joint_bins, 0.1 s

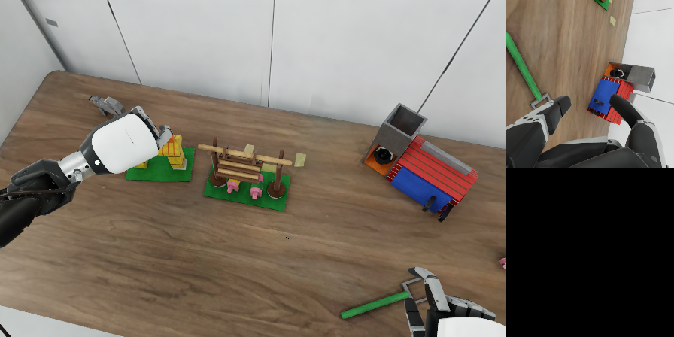R joints 24 -30 6 -42 -62 15 -6, 328 -259 174, 73 19 -65, 64 15 76, 44, tips -10 123 180, -8 188 174, -12 129 110, -34 125 105, -51 127 109. L joints -29 55 -36 -2 86 -7 13, 532 248 155, 71 14 -69, 29 -95 11, 31, tips 53 130 170, 49 183 164, 41 132 105, 62 129 97, 78 128 96. Camera 169 -42 764, 46 10 -88, 22 -98 0

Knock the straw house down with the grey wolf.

128 128 128 128 128 128 128 127 128 128 128 128 128 128 128 128 128 128 128 128 128 128 128 126 127 129 130 121 129 119 100 128 128 128 128 129 128 128 128 128 128 128 128 128 128 128
